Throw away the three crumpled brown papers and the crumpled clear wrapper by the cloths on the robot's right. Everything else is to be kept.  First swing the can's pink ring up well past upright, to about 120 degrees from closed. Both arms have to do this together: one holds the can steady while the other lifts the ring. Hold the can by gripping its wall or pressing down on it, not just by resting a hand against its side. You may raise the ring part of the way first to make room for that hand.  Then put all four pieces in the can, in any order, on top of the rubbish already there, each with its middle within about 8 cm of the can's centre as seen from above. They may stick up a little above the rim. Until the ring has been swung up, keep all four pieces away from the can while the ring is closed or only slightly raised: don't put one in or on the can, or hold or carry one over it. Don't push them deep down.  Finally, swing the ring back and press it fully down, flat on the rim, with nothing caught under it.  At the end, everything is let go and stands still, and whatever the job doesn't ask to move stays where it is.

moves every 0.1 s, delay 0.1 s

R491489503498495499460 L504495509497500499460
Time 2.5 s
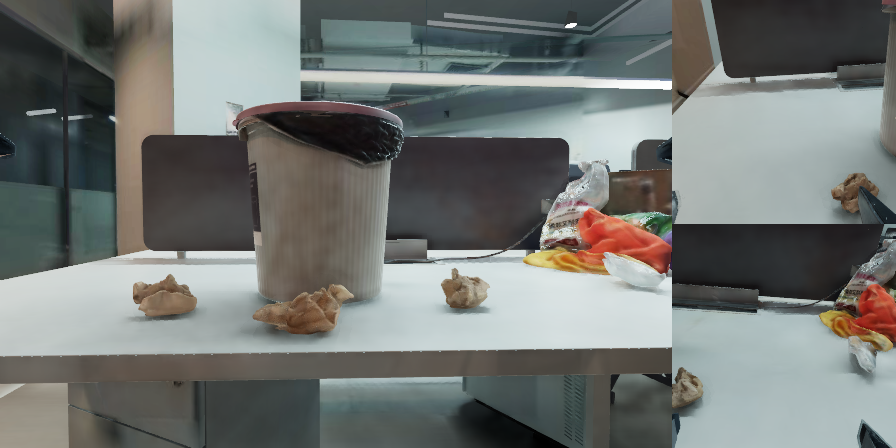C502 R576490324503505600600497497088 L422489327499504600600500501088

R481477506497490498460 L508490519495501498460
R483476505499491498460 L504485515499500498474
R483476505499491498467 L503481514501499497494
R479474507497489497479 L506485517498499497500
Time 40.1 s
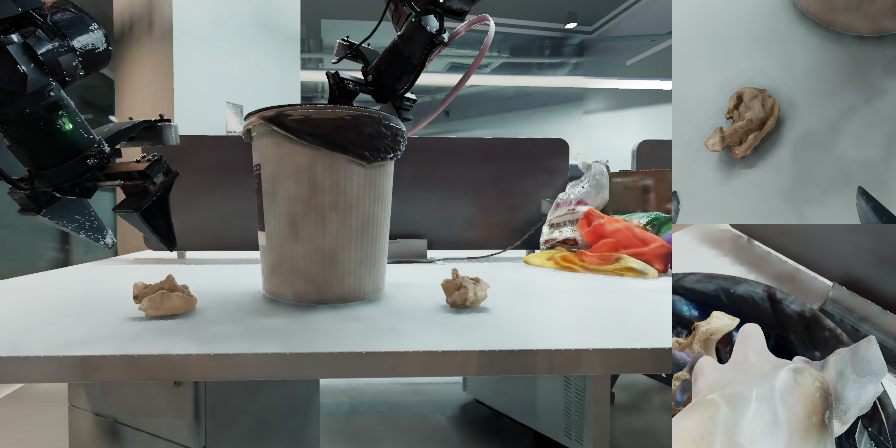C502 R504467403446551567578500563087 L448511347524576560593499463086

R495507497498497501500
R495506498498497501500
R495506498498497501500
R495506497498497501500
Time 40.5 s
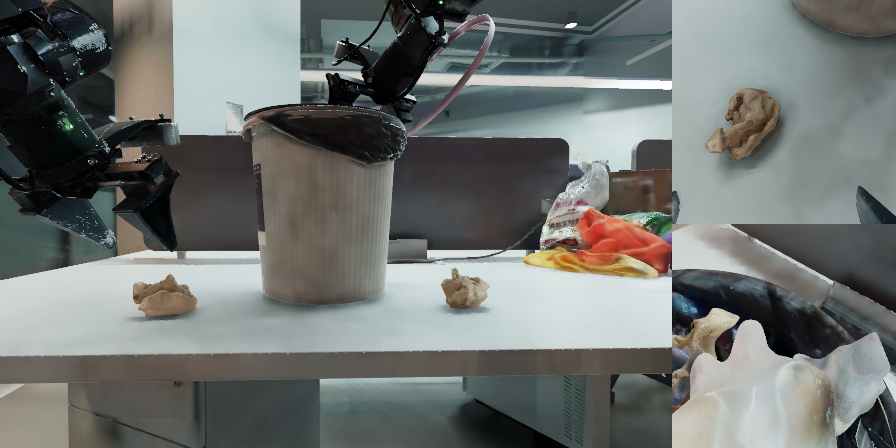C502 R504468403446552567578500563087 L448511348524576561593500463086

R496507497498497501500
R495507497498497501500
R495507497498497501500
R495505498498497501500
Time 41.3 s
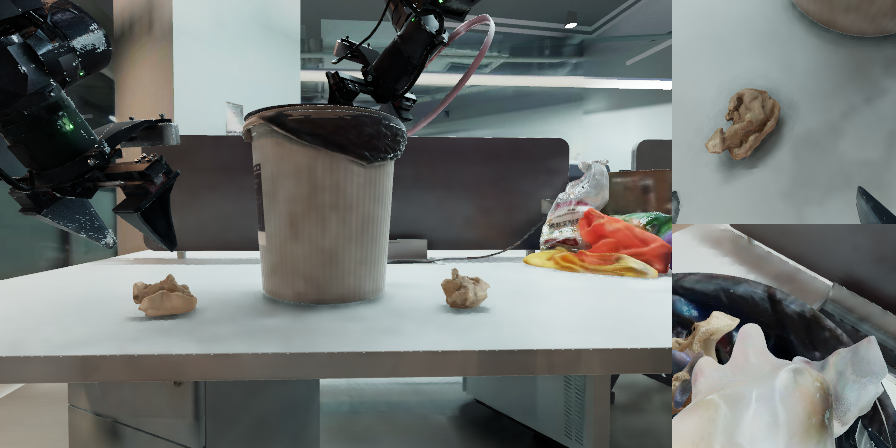C502 R504467403446551567578500563087 L448511348524576561593500463086

R502497490497499500500
R508485483496500499500
R512476475495501499500
R513473472496501499500
R510485467495502499500
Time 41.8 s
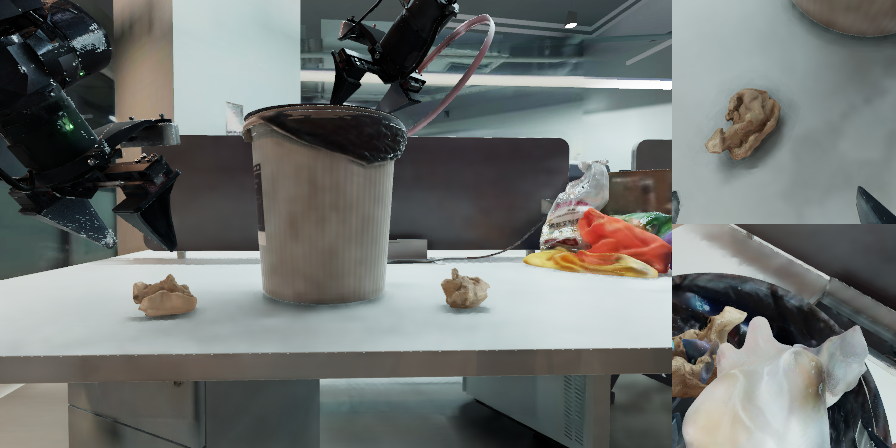C502 R508460397449554566579500561087 L448511348524576561593500463086

R507496464494502499500
R503503462494502499500
R501505462495501500500
R503507463496502500500
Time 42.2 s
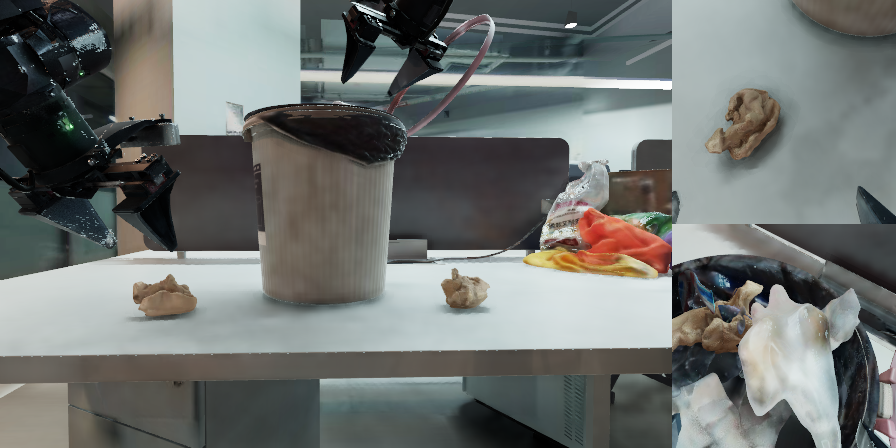C502 R512456384453559566582500557087 L448511348524576561593500463086

R505508465496502500500
R510514469496503499500
R513520473496503499500
R516526481496502499500
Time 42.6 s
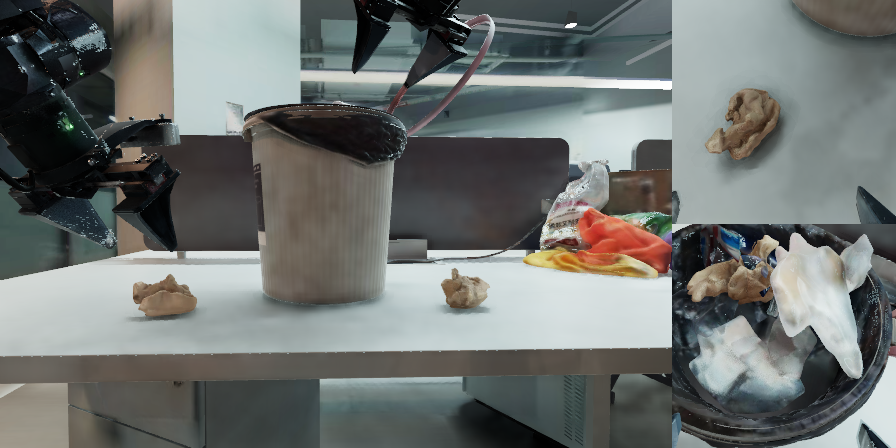C502 R516459370458562566584500554087 L448511348524576561593500463086

R517529487496502500500
R519530493496502500500
R519531496496502500500
R518531496497501500500
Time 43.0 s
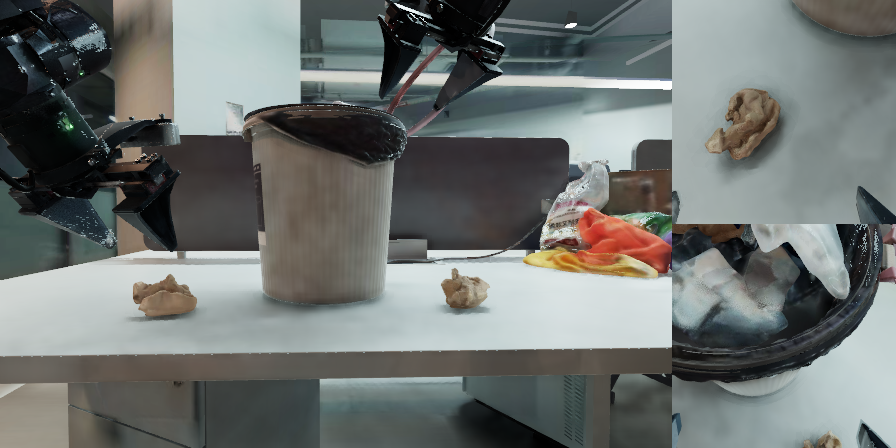C502 R525469366463566566587500549087 L448511348524576561593500463086

R516532495497500500500
R515531494497500500500
R515531494496500500500
R516532494496500500500
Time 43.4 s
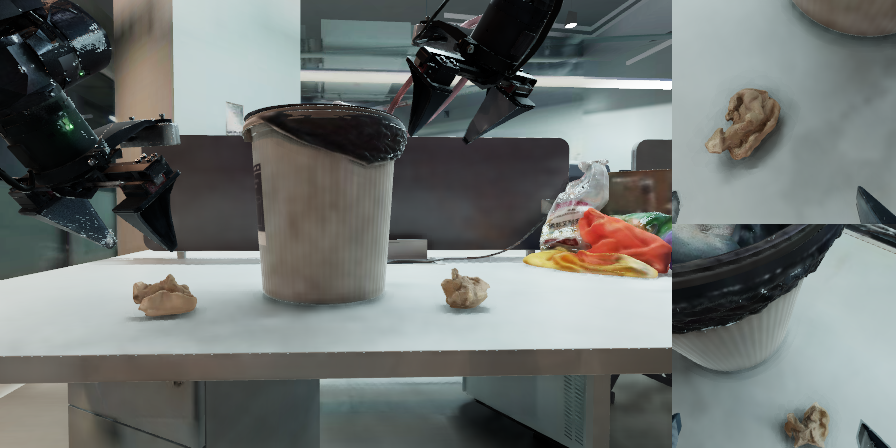C502 R533480364467569565590500544087 L448511348524576561593500463086

R516533493497500500500
R514533491497500500500
R513532491497500501500
R513532491497500501500
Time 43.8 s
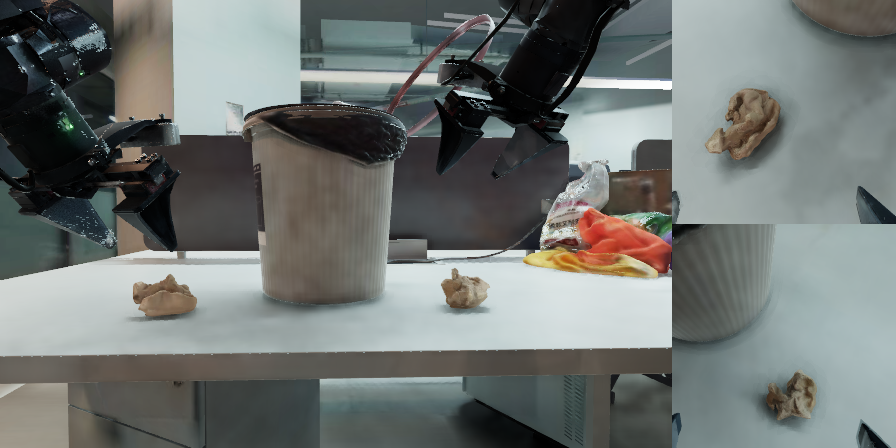C502 R541492361472572564591500541087 L448511348524576561593500463086

R513532491497500500500
R506521494
R504518494498499501500
R504519494
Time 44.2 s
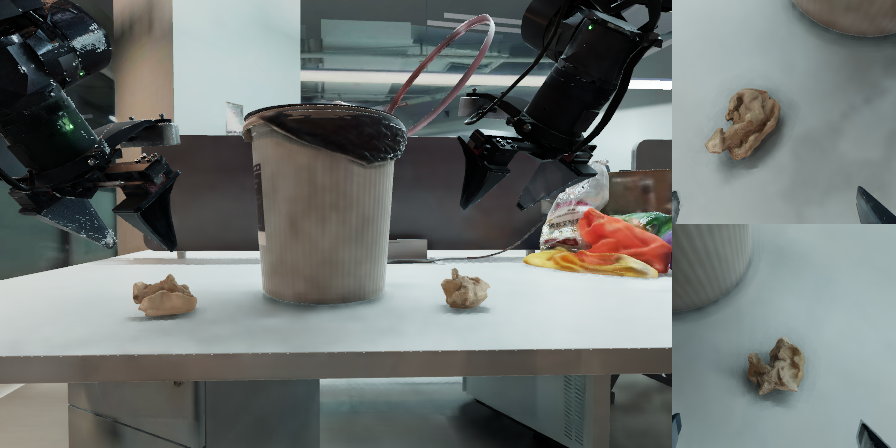C502 R547501359475573563593499538087 L448511348524576561593500463086

R505522492497499501500
R503517494497498501500
R501514495498498501500
R500514495498498502500
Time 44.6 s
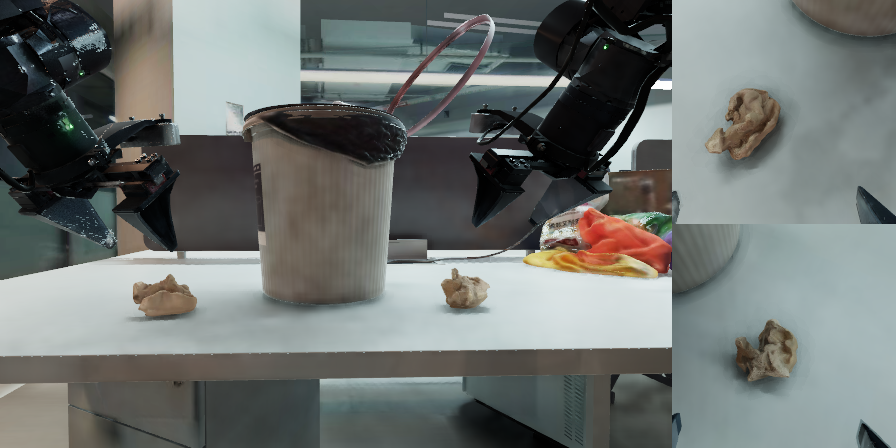C502 R550506357476574563593499536087 L448511348524576561593500463086

R499514494497498502500
R499513495497498502500
R499513495497498501500
R499514495497498501500
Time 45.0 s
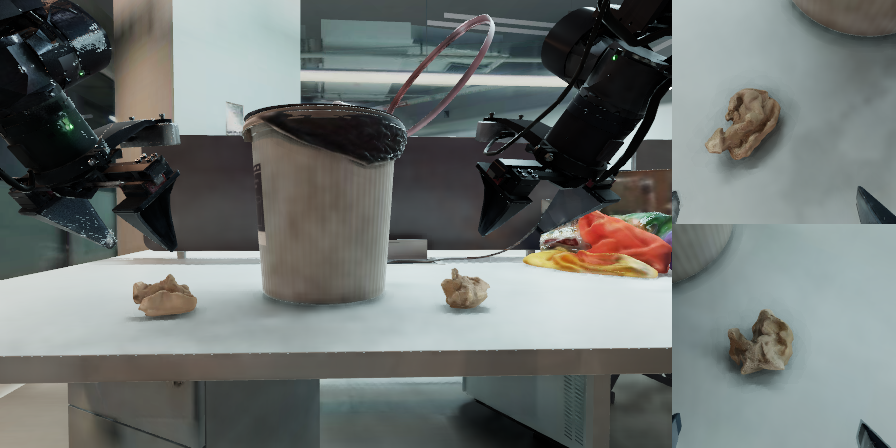C502 R552508357477575562593499536087 L448511348524576561593500463086

R499513495497499501500
R498511495498498502500
R497508496498498502500
R496507496498498502500
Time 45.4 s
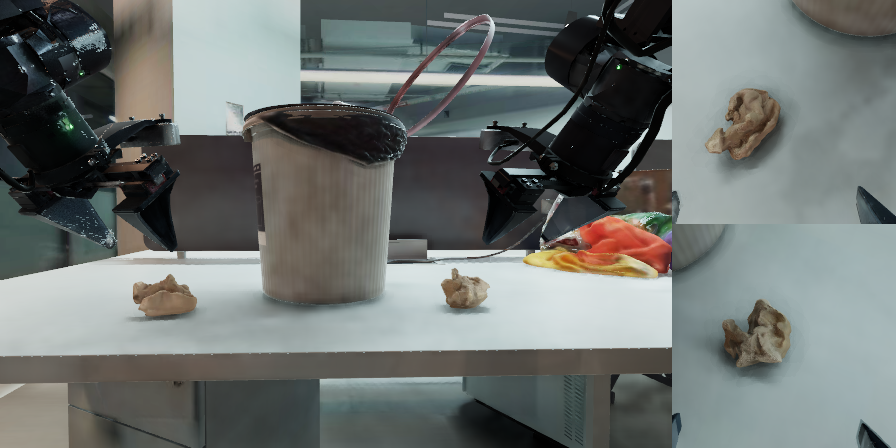C502 R553510356477575562594499535087 L448511348524576561593500463086

R496506496498498502500
R496506497498498502500
R495506496498498502500
R495506496498498502500
R496506496498498501500
R496506496498498501500
R496506496498498501500
R496506496497498502500
R496506496497498502500
R496506496498498502500
R490514503497497502500 L496507507
R485521510497497502500 L492514513
R481526514497497502500 L492519517
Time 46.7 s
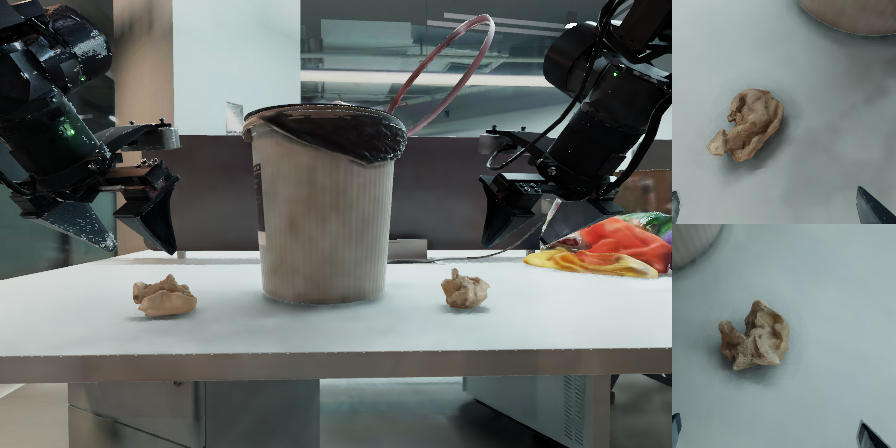C502 R552512358477575562593499536087 L447513349524576561593500464086

R481525516498498502500 L496519519
R483525517498498502500 L500519519
R485524515498498502500 L503516518
R489517509499498502500 L504507513
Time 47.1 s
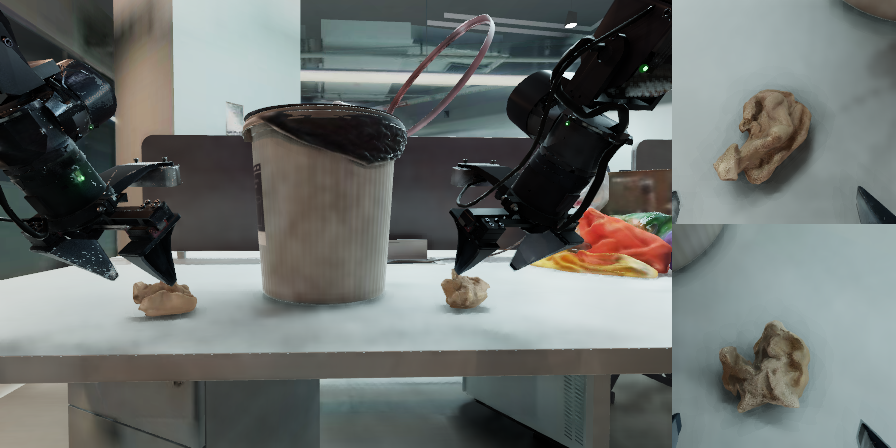C502 R547521364476576560593500537087 L445522355523577559593500464086

R491515507 L504505512
R491516507 L505506512
R491517507498499502500 L505508511
R492514504498499502500 L505504509
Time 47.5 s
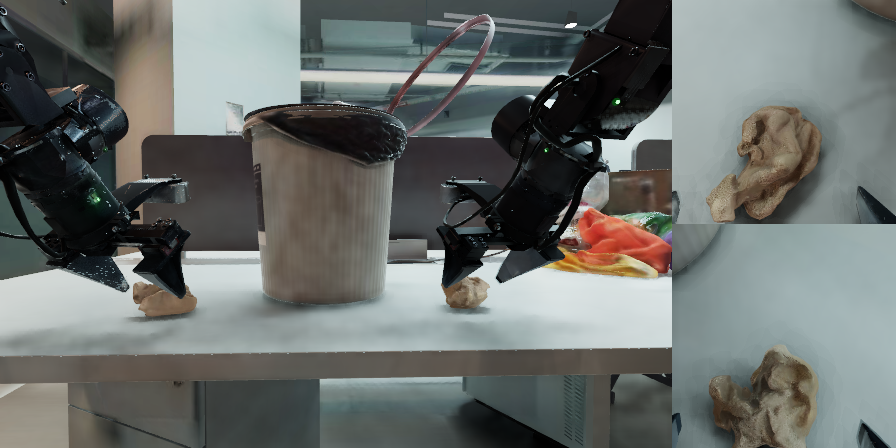C502 R545526369475576560593500538087 L446526359523577560593500464086

R494511502 L504503508
R494511501 L504502507
R494512501 L503503507
R494512501 L503503507
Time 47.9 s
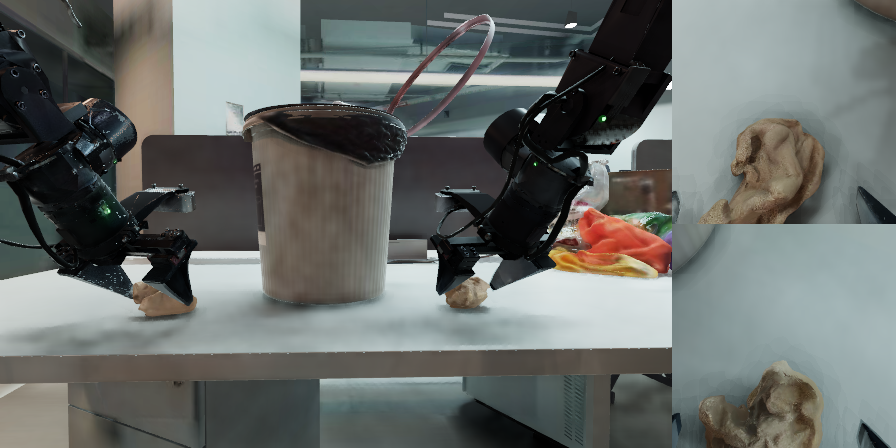C502 R544528371475576560593500537087 L447528361524576560593500463086

R494512501 L503502506
R494511501 L503502506
R495509499498499502460 L503501505501500500460
R495507497498499502460 L502499503501500500460
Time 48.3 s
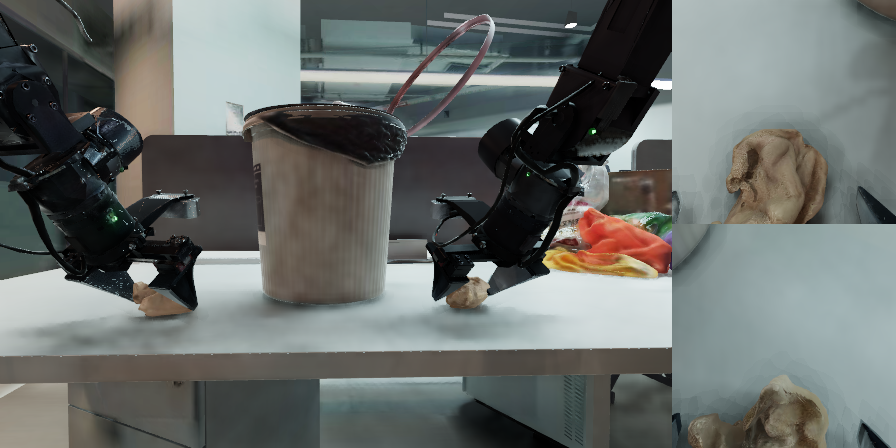C502 R543530373475576560593500537080 L448530363524576560593500463080

R496506497498498501460 L501498502501500499460
R496507496498498501460 L501498502500500499460
R496507496498498501460 L501498501500500500460
R496507495497498501460 L501499501500500500464
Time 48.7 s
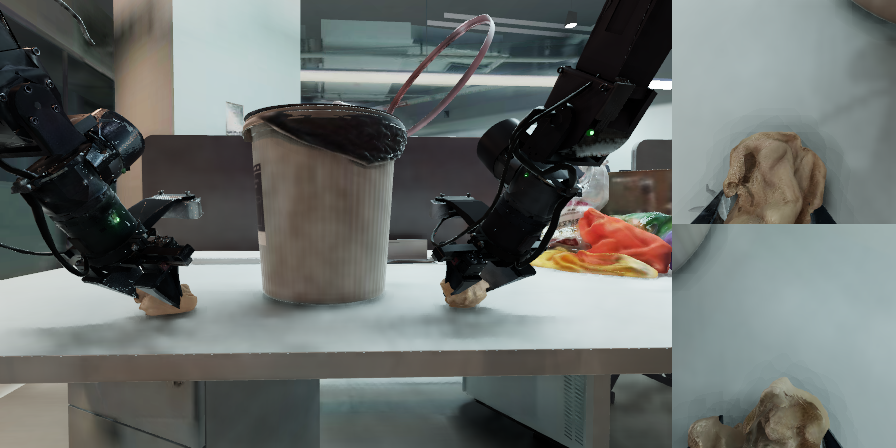C502 R543530373475576561593501537045 L448530363524576561593500463037

R496507495497498501460 L500499500500500500464
R497508495497498501490 L500499500500500500464
R497508494497499501490
R497508494498499501490
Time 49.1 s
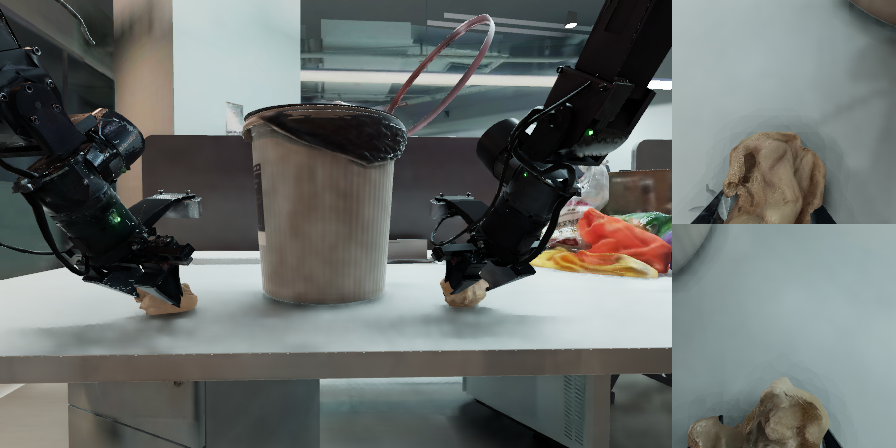C502 R543530373475576561593501537045 L448530363524576561593500463037

R497508494498498501490
R496507495497498501490
R496507495497498501490
R497507495497498501490
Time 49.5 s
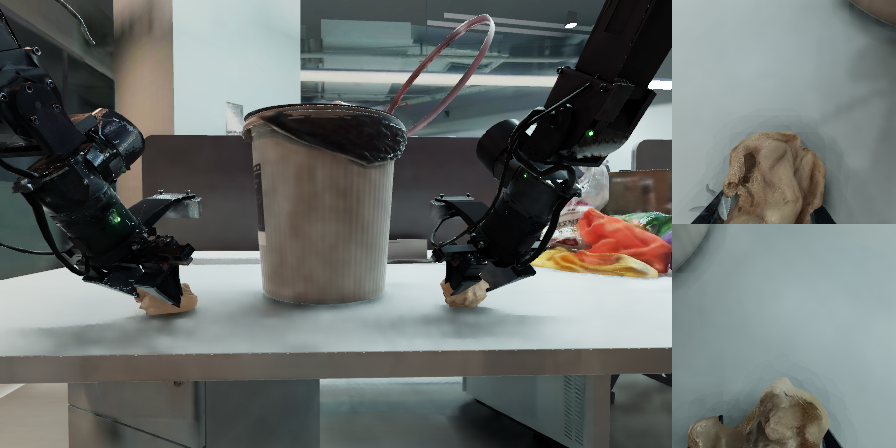C502 R543530373476576561593500537045 L448530363524576561593500463037

R497508494497498501490
R497508494497498501490
R497508494497499501490
R497508494497499501490
R497508494497498501490
R497508494497498502490
R497508494497498501490
R497508494498498501490 L498485499
R497508494497498501490 L496471497501500499490
R497507495497498501490 L497477498
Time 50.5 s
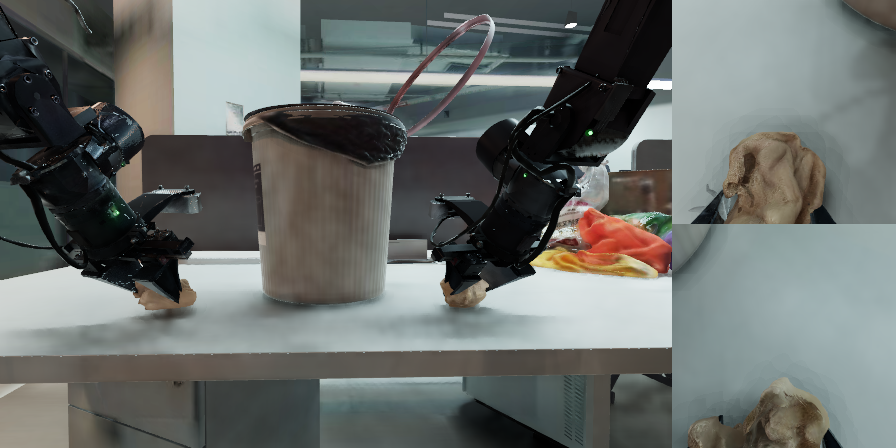C502 R543530373476576561593500537045 L448526363524576561593500463037

R497507495497498501490 L501479497500501499490
R497507495498499501490 L504474495499502499490
R497508494497498501490 L507463497501502499490
R497508495498498501490 L506476497
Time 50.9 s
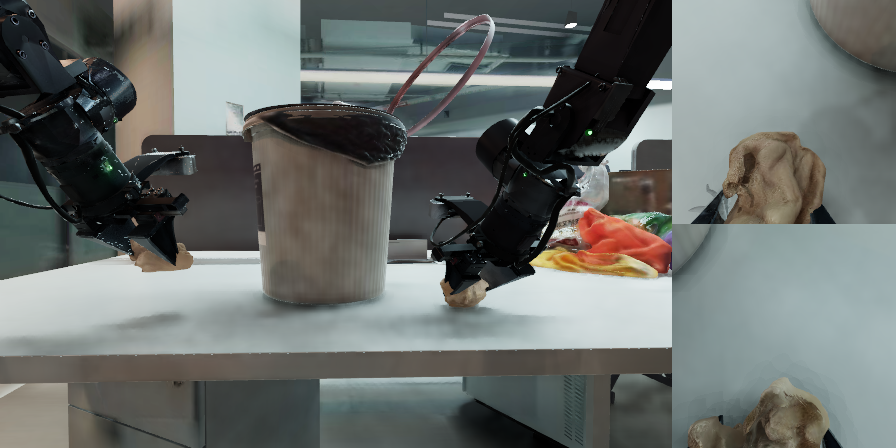C502 R543530373476576561593500537045 L447514363525574563593500463037

R497508494497498502490 L510480497500501500490
R497508494497499501490 L514476498500501500490
R497508494497498501490 L517466501
R497508494497498501490 L511477501501500499490
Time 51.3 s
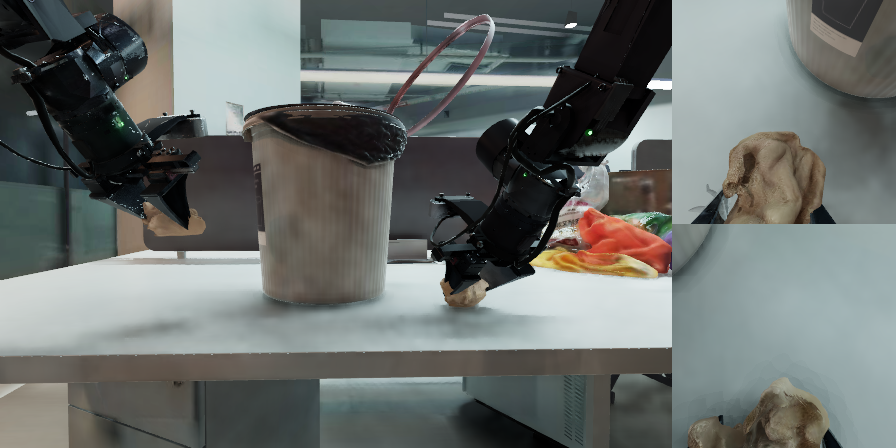C502 R543530373476575561593500537045 L452504363527572563592500460037

R497508494497498501490 L509480499
R497508494497499501490 L511475500500500499490
R497508494497499501490 L514465502
R497508494497498501490 L509476501
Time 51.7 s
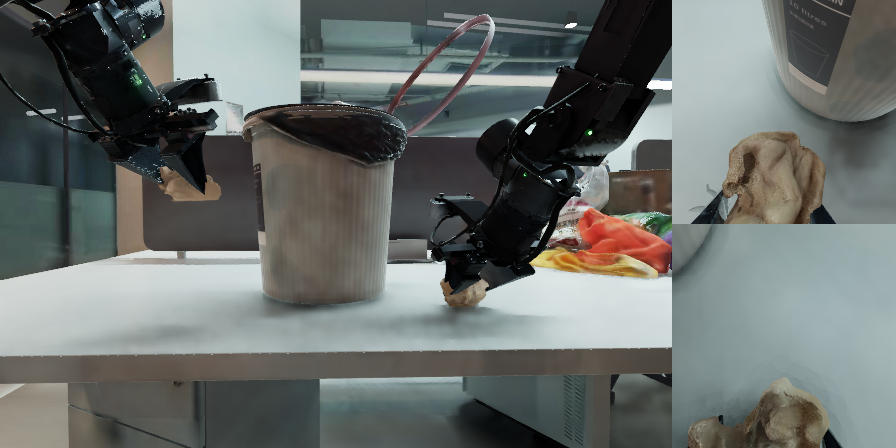C502 R543530373476575561593500537045 L457493364528571565592500460037

R497508494497498501490 L506478500500501500490
R497508494497498501490 L506473501
R497508494497498501490 L509464503501501499490
R497508494497498501490 L506478502
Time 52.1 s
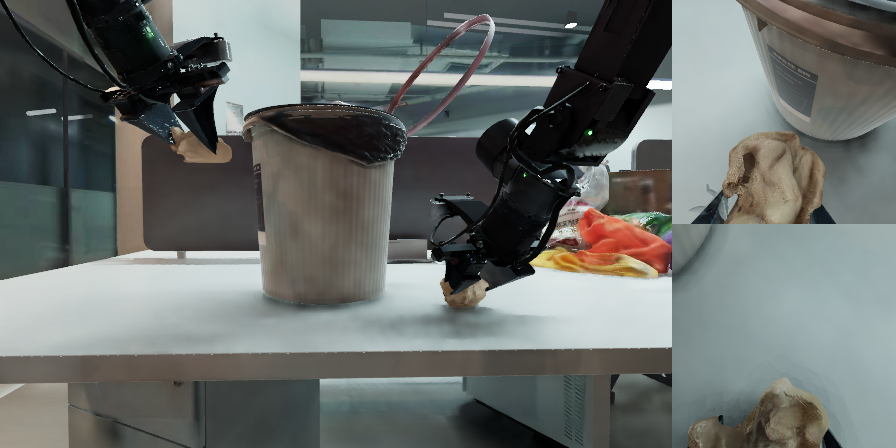C502 R543530373476575561593500537045 L460481365530569566591500459037

R497508494497499501490 L505482502499500500490
R497508494497499501490 L506476503499501500490
R497508494497498501490 L507466505501501500490
R497508494497498502490 L505478503
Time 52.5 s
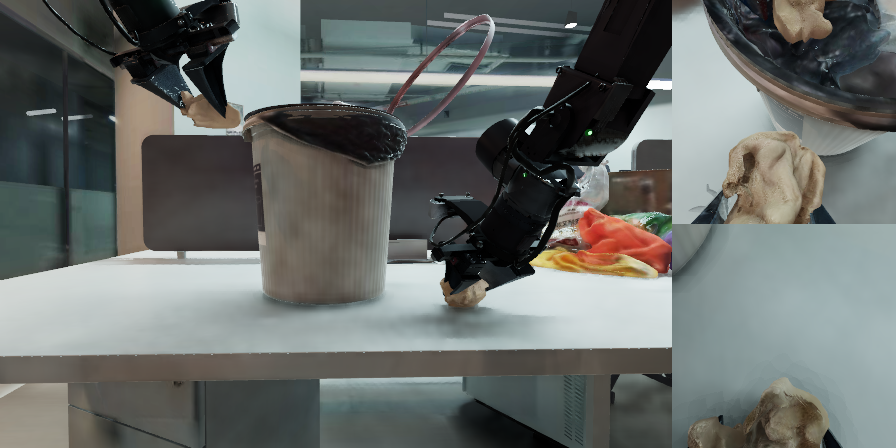C502 R543530373476575561593500537045 L462469366531568567591500458037

R499498493498498502490 L513482506500501500490
R500489492 L521478511500501500490
R499479491499498502490 L529479516502501499490
R497476491499498502490 L530488516
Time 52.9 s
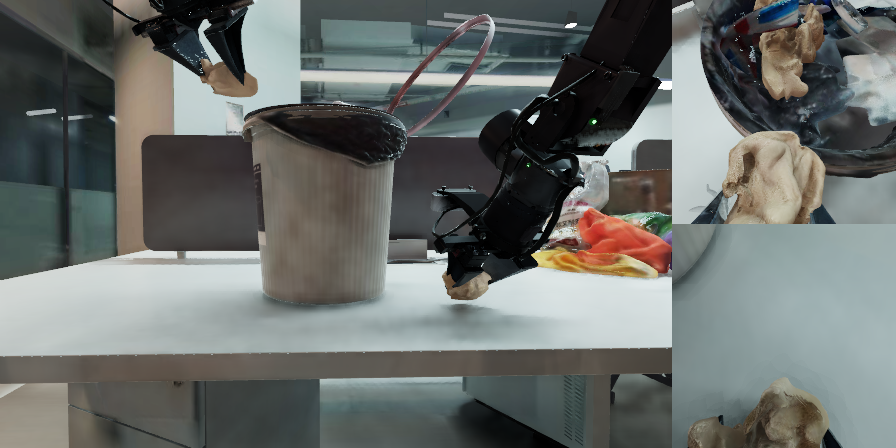C502 R543526373476575561593500537045 L468459370533565568590500456037

R495472491499497502490 L531499517500500500490
R494470490499497502490 L531502518500500499490
R489469489499497502490 L530506519
R485470489499497502490 L529511519501500499490
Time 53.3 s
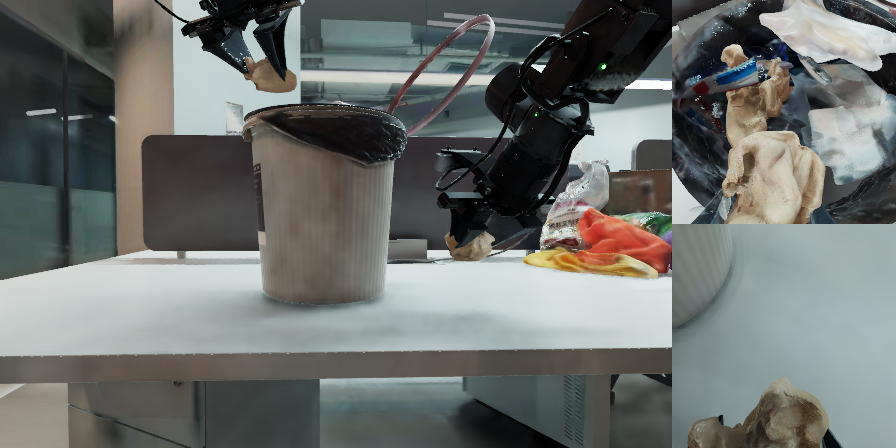C502 R543513372475573564593500537045 L480457377534564568589500455037

R482472488498498502490 L522517518
R483472488498499502490 L516519517
R489485491 L508511512
R489485492498499501490 L506514510
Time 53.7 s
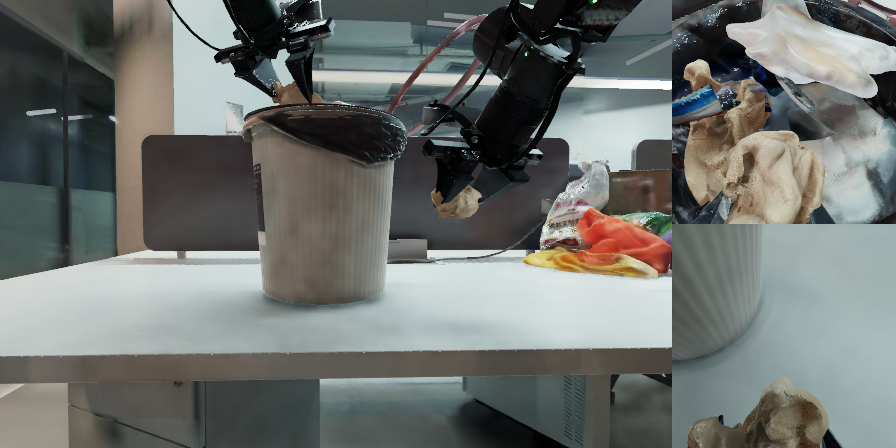C502 R537499369473571565592500538045 L487463382535564568589500455037

R486480491498499501490 L507520511
R488484492 L506516509
R489482492 L503508505501500500526
R489480490498498501490 L502500502502500500526
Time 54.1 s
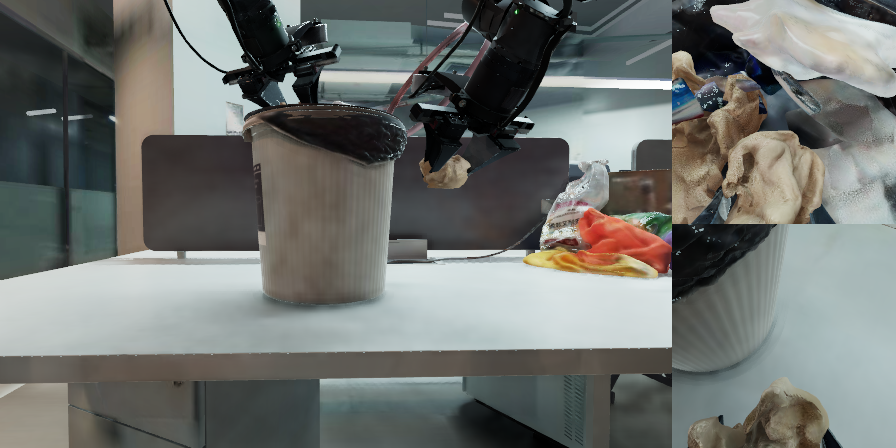C502 R534491368473570566592500539045 L489469384534565568589500455038

R488471489 L501499502501500500521
R488470488500498502490 L501499501
R490474488 L497487493501499499500
R491476488498499501490 L493477485501498500500
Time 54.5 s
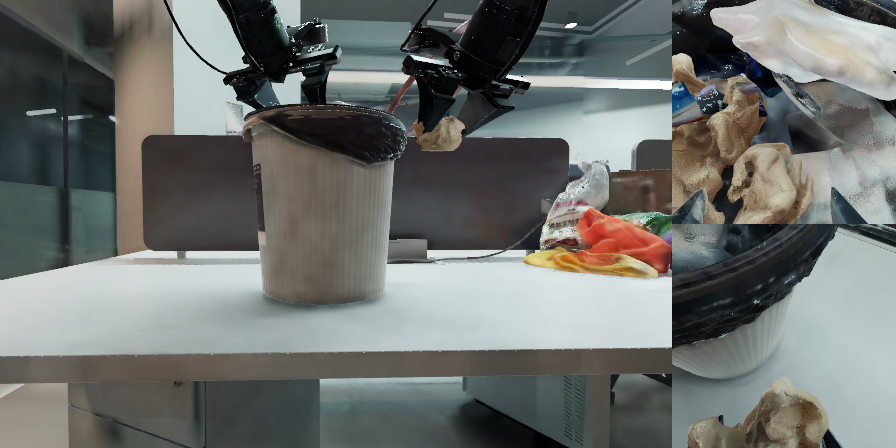C502 R531478366472568567592500539045 L489469385534564568589500455060

R488471490499499501490 L487470479502497500500
R484466493500499501490 L483470478502496499500
R477472501500498502490 L475481481501496500500
R474485509 L470493484499496500500
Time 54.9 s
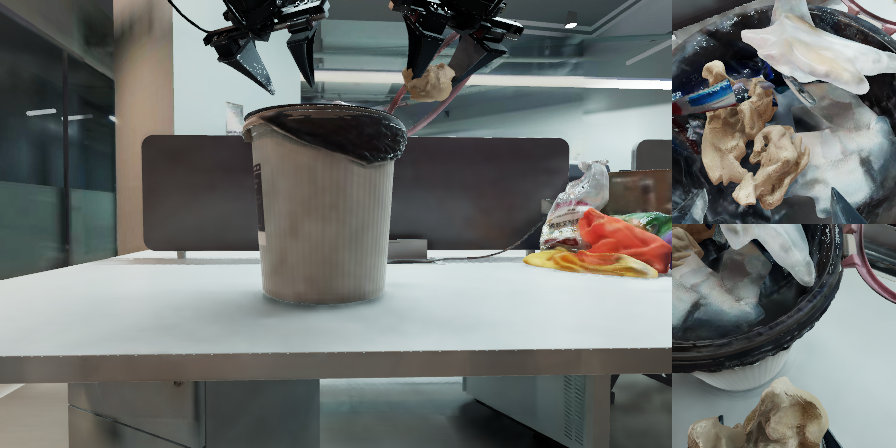C502 R526462364470565570592499539045 L484457377533562571591500458060

R472499515497499500490 L466501488499496500500
R472501517498499500490 L467502489
R471501519 L468501490501498500500
R471501520499499501490 L469500491502498500500
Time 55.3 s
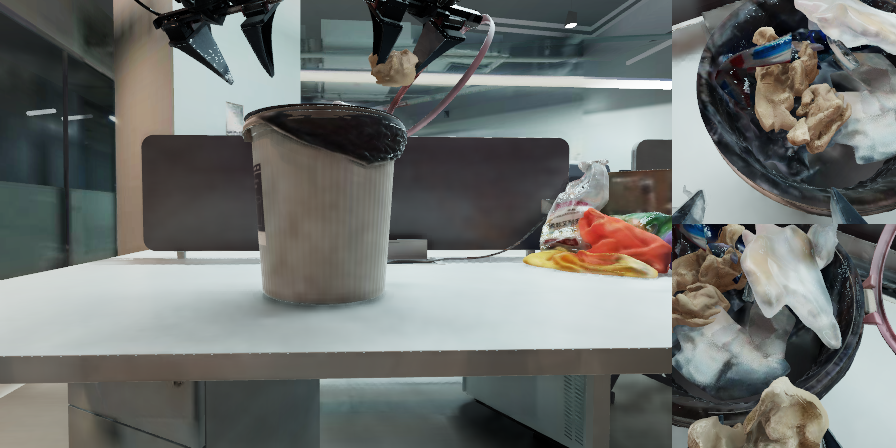C502 R516457371470564571592499540045 L470457372529563572593500463060

R472508521 L469500491502498499500
R474514521499499500490 L469500491
R479522517 L469500491502499500500
R484526514 L470500491502498500500
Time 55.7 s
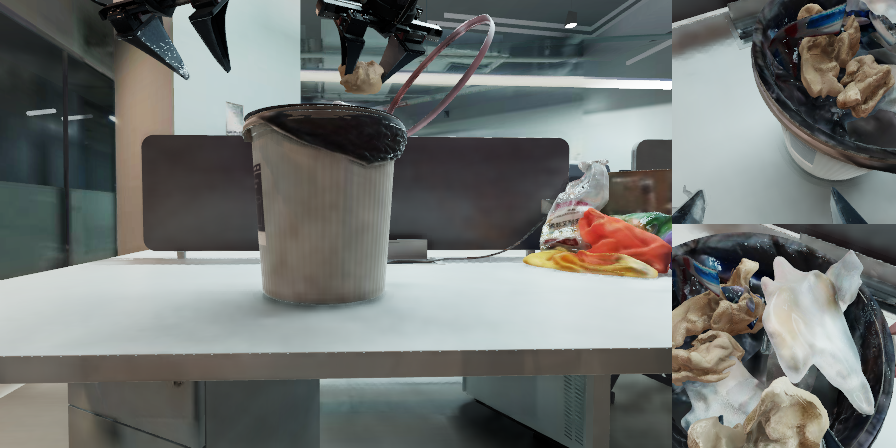C502 R507459379470563571592499540045 L457457368526562574594500467060

R489518509 L483500495
R492517507 L486501496
R493518506 L485502496
R493520505 L482501496501499500500
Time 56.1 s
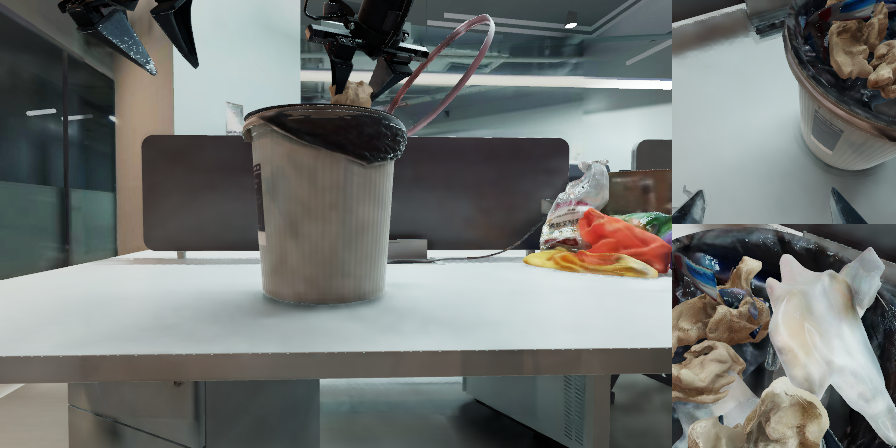C502 R505463383470563572592499540045 L449457365525561575595500469060

R494518504 L488501497
R495512502498498501520 L492501497
R496509501498498501520 L493501498
R496509500498498501517 L493501498
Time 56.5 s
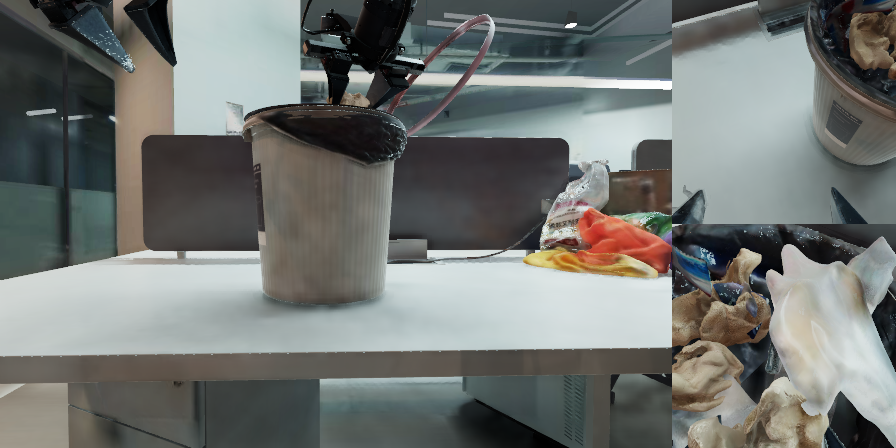C502 R504466384470563572592499540054 L443457363523561576596500471060

R496509499 L493503498500500500500
R495508499498498501500 L494503498
R495507499498498501500 L494502498
R495507499 L495502498
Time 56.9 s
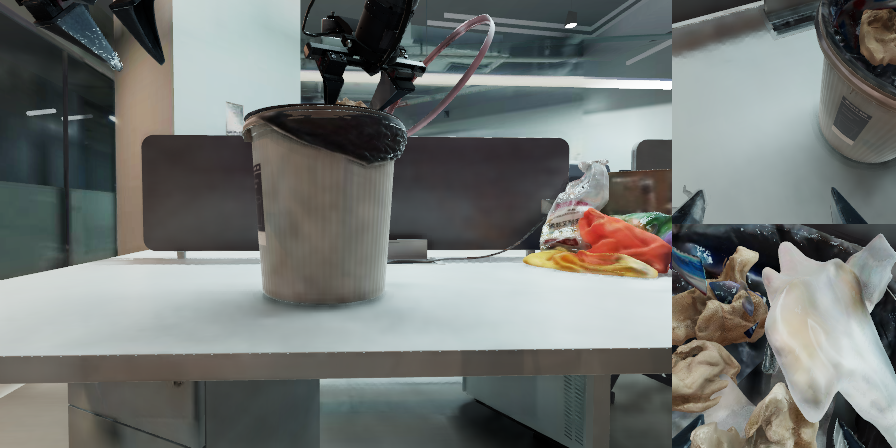C502 R504467384470563572592499539064 L440457363523560577596500471060

R495507499498498501500 L498503499
R495507499498498501500 L500503500
R495507499498498501500 L501503500
R496506499 L501503500
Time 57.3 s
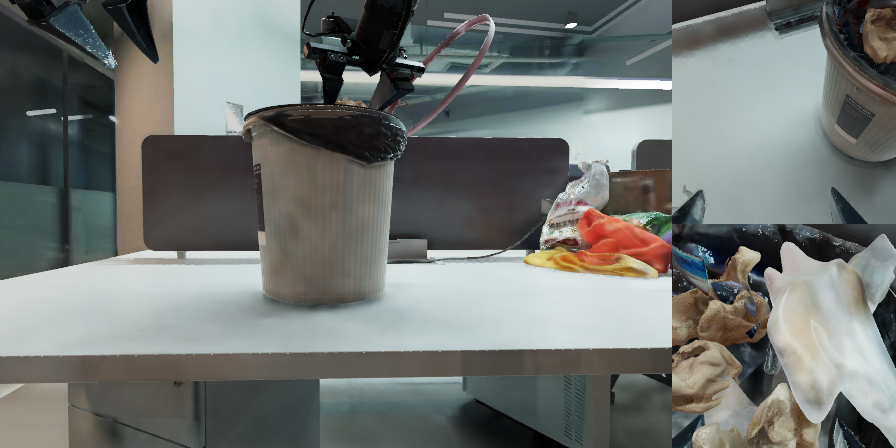C502 R504467384469563571592499540064 L439457362523560577596500471060

R498504499 L501503500
R499503499 L501502500
L501502501
L501502501
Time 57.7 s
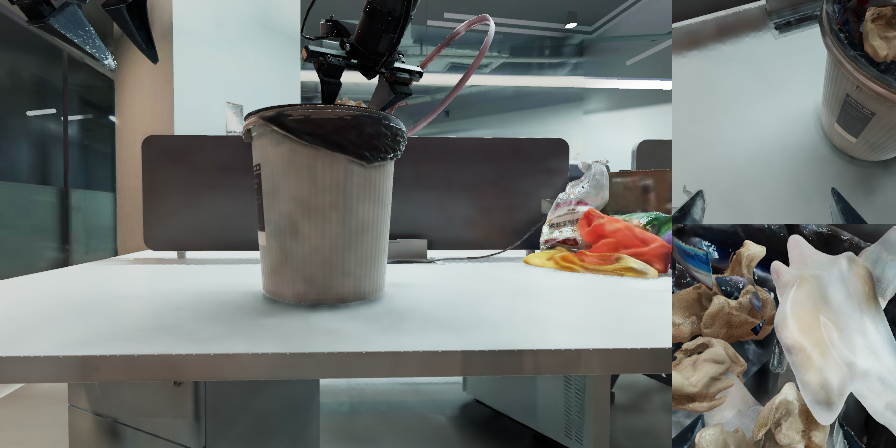C502 R503469384469564570591500541064 L439457362523560576596500471060

L501502500
L501502500
L501502501
L501502501
L501502500
R504487491502500501500 L501502501
R507475483503500501500 L501502501
R513465479505500502460 L501502501
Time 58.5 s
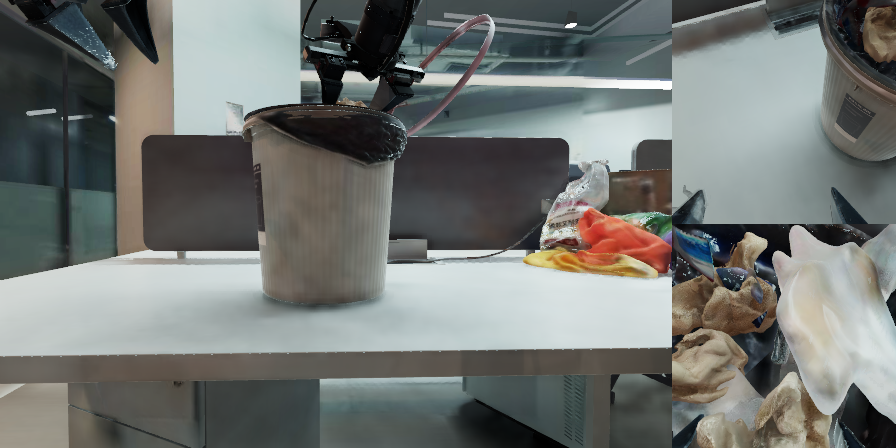C502 R504468382468564570591500541064 L439457362523560577596500471060

R519466478506501502460 L501502501
R527477482505502501460 L501502500
R531482487505501501469 L501502500
R534486490505501501481
